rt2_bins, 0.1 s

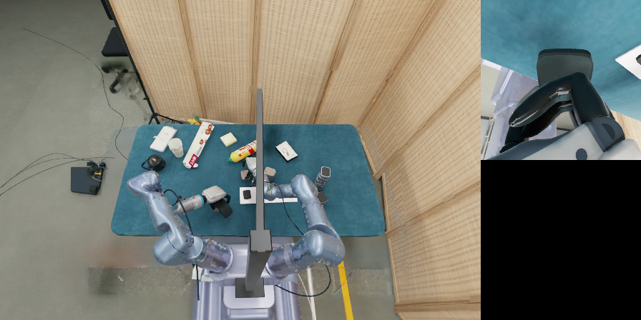R 499 24 51, -12 64 -76, 98 19 0, 69, tips -26 87 121, -39 145 132, -35 80 77, -48 80 63, -63 77 56. L 283 133 81, -43 -40 -81, 68 -73 0, 46, tips 14 95 112, 33 136 133, 34 76 83, 44 79 65, 61 78 58. Camera -173 17 1266, 52 3 -85, 4 -100 -1

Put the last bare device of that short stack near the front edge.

0 128 127 120 128 128 128 71 128 128 128 128 128 128 128 128 128 128 128 128 128 128 128 128 128 128 128 128 128 182 128 128 128 128 128 128 128 128 128 128 128 128 128 128 128
